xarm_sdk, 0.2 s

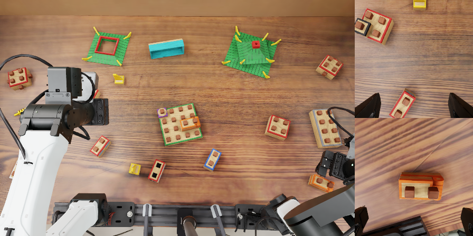R 111 -415 100, 2 0 -100, -39 -92 -1, 84. L 267 251 186, 46 0 -89, 2 -100 1, 61. Camera -7 14 837, 36 2 -93, 2 -100 -1
right.set_servo_cartesian([111.1, -415.1, 99.6, -179.3, -1.1, -23.2])
right.set_gripper_position(756)
left.set_servo_cartesian([267.1, 250.8, 185.5, 179.7, -27.3, 1.3])
left.set_gripper_position(548)

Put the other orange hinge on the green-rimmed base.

right.set_servo_cartesian([105.6, -419.2, 95.5, -179.8, 0.7, -24.1])
right.set_gripper_position(765)
left.set_servo_cartesian([267.1, 250.6, 185.6, 179.7, -27.2, 1.3])
left.set_gripper_position(552)
